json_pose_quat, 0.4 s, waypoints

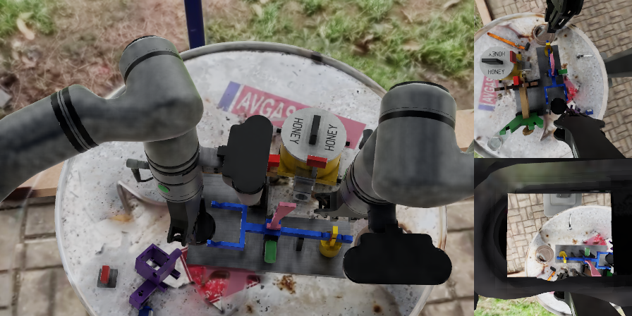R 341 -96 157, 25 0 -97, 1 100 0, 17. L 332 109 105, 0 -1 -100, -98 20 0, 3. Camera 12 29 846, 51 2 -86, 4 -100 0
{"right": {"position": [0.341, -0.096, 0.157], "rotation": [0.127, 0.005, 0.992, 0.002], "gripper": 0.017}, "left": {"position": [0.332, 0.109, 0.105], "rotation": [0.004, 0.634, -0.773, 0.003], "gripper": 0.003}}

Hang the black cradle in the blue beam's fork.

{"right": {"position": [0.341, -0.097, 0.157], "gripper": 0.018}, "left": {"position": [0.332, 0.100, 0.104], "rotation": [0.004, 0.635, -0.772, 0.004], "gripper": 0.000}}
